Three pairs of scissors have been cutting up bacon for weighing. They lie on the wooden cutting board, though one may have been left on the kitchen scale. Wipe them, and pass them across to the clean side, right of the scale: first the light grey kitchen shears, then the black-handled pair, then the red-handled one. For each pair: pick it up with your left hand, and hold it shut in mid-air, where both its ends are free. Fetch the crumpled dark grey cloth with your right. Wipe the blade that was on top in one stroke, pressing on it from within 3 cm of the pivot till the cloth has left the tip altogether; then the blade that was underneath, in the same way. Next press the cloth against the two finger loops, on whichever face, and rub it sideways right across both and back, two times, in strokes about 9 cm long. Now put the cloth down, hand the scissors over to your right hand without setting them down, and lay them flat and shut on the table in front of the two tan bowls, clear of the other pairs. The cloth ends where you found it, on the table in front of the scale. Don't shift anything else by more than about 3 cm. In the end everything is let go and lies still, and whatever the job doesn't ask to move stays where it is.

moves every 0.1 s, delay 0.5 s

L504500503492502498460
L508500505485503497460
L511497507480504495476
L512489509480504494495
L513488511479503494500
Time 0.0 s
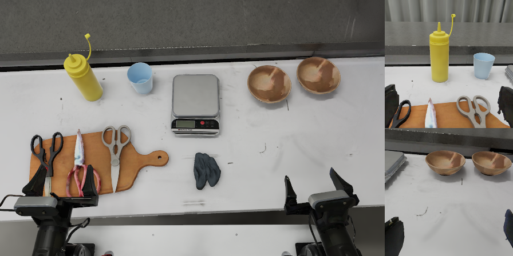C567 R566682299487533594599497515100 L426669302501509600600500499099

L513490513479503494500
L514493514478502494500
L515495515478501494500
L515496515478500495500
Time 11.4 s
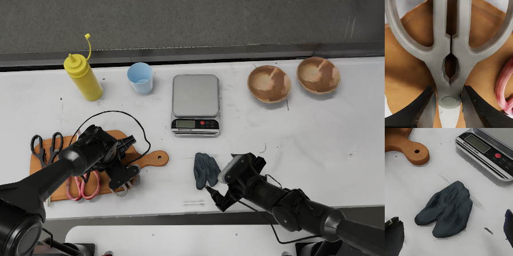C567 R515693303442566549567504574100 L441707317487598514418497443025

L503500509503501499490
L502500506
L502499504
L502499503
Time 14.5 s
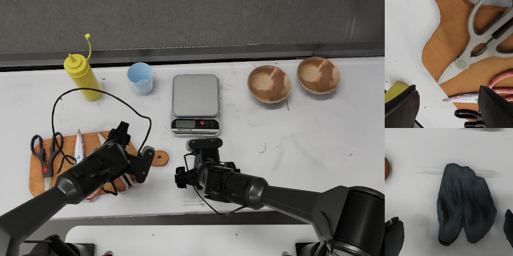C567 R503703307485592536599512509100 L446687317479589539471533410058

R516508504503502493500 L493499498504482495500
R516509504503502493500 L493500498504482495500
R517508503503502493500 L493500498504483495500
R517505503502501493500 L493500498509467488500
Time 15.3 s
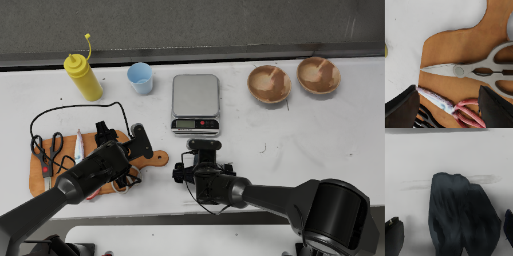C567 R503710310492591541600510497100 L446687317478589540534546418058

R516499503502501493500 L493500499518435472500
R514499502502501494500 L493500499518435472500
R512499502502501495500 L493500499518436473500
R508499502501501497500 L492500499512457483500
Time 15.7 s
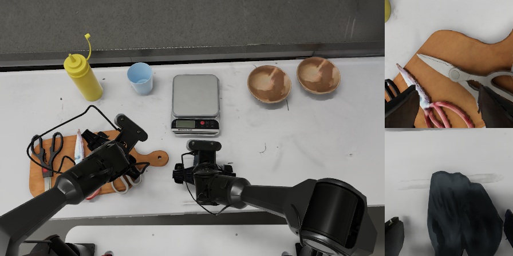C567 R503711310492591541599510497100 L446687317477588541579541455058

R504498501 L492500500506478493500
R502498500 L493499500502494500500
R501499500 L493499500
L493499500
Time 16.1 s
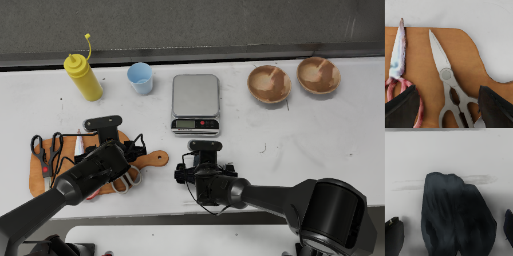C567 R505711310495591542600506498100 L445687316476588540595512530058

L493499500
L493500500
L494500500
L496500500
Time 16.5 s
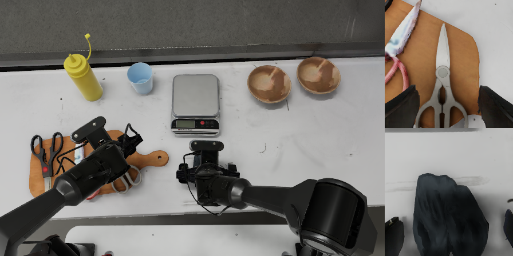C567 R506711310497591542600504497100 L445687316475588540583498556058

L498500500
hold
hold
hold
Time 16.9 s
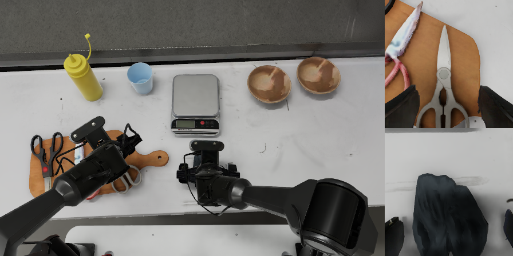C567 R506711310497591542600504497100 L445687316475588540583498556058

hold
R499500500500500500460 L495514504501500501500
R499499500500500500460 L492528509502499502500
R499499500500500500460 L492537513503498502500
R499499500500500500460 L498538512503499500500
R499499500500500500460 L500534508
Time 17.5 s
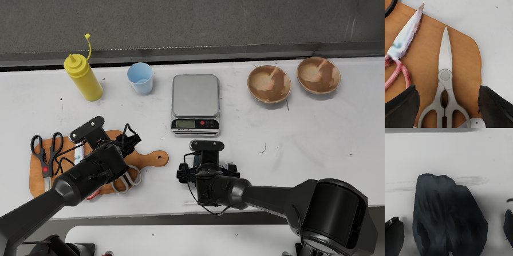C567 R506711310497591542600504497100 L444687316474588541583499556058

R499499500500500500460 L501529504
R499500500 L501524503
R499500501 L501516501
R499497501500494500490 L501513500
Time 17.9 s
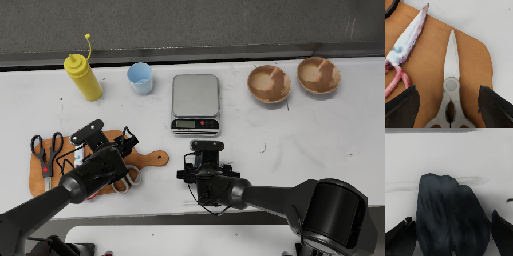C567 R506711310497591542600504497074 L441693318471586541582501557058

R499496500500489500490 L501513499
R498496500500488500490 L501512498
R498497500500485501490 L501508498
R499498500500481501490 L501505498
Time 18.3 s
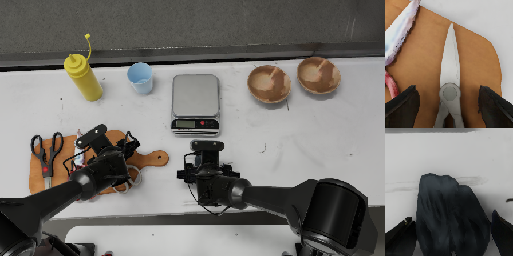C567 R506711310498591542600504497074 L440703320471585543582499557058

R498499500500478501490 L501504498
R497499499500477501490 L500504497
R495500499500476502490 L500504497
R494501499499476503490 L500503498
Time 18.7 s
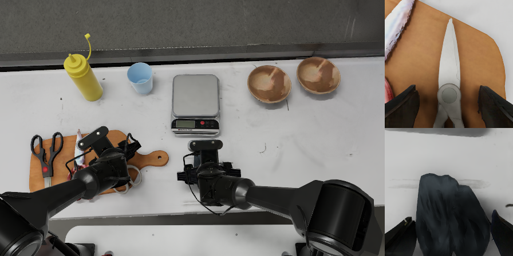C567 R506709310494590542600503507074 L440706320471585544582499557058

R494502499499476503490 L501502499
R493502499500476503490
R492502499500477504490
R491502500501478505490
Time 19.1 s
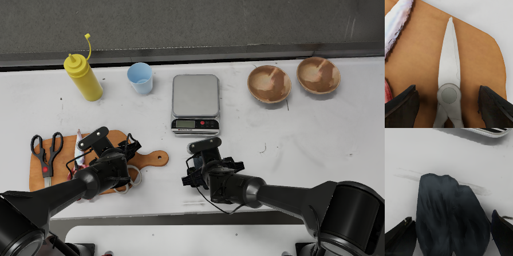C567 R507709310487591540595501530074 L440707320471585544582499557058

R490502501501481505490
R490502502501483505490
R491502502501489505490
R492502502501495505490
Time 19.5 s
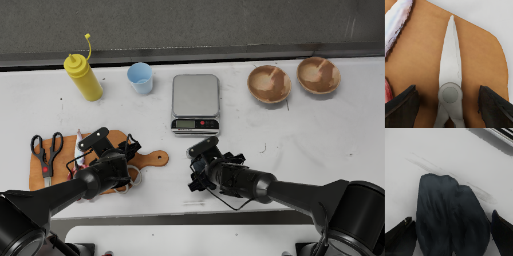C567 R508710310478592533584500554074 L440707320471585543582499557058

R493501502501499505490
R494501503501500504490
R494501503501501504490
R494501503501502505490
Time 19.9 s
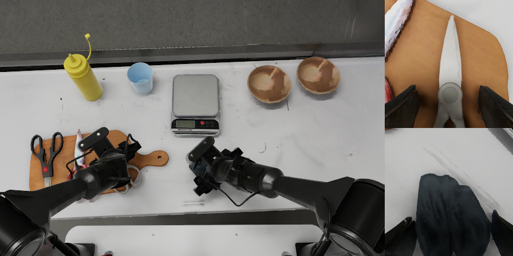C567 R508710309471592526570502571074 L440707320471585543582499557058

R494501503501502504490
R495501503501501503490
R497500502
hold
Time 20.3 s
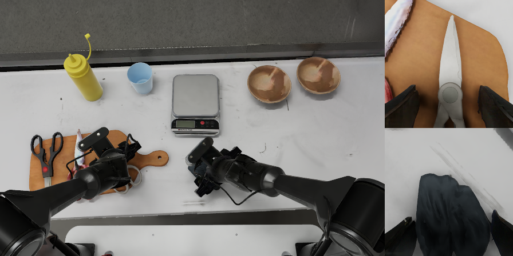C567 R508710309470592525567502574074 L440707320471585543582499557058

hold
hold
R500500500500501500526 L500500500499500500460
R500500500500501500526 L500499500500500500460
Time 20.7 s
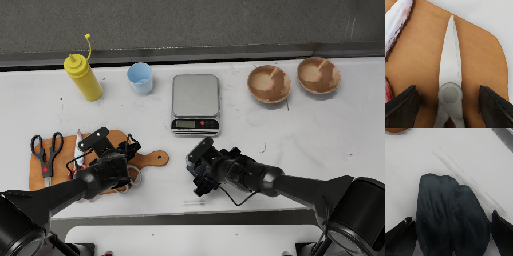C567 R506711309467591526568504574074 L440707320471585543582499557058

R500500500500500500521 L501499500500501500460
L503499501500502499475
R499499500504498504500 L502499501500502499475
R499499500507499508500 L502499501500502500475
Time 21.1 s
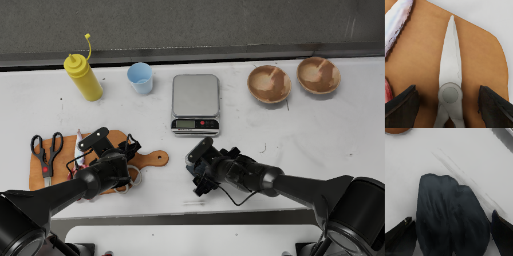C567 R506711309467591526568504573076 L440707319471585543582499557051

R499498500508499511500 L505485503500506499490
R498496501507499511500 L509470505500509499490
R498497501505499509500 L509464507501511500490
R499497501506501507500 L508460507501514501490
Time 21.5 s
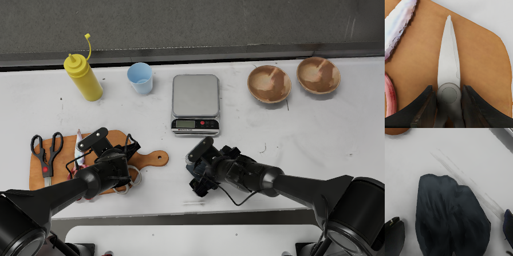C567 R506711309466590526568504573098 L440707319470586542581500558025

R500498502508502506500 L508461504500518501490
R500497502512502510500 L510463502499522500490
R500497502514502514500 L512464502499524500490
R498496502514501515500 L512467501501524499490
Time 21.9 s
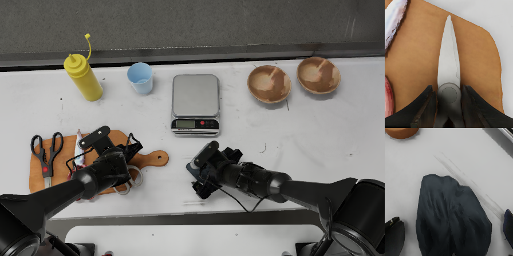C567 R506711309457584532566506575098 L442704319475587543585499552025

R497496502513500515500 L513468502502525499490
R496496501508500510500 L513470502503525498490
R496496501504500506500 L514470503504525498490
R497497501502500503500 L514471503505525498490
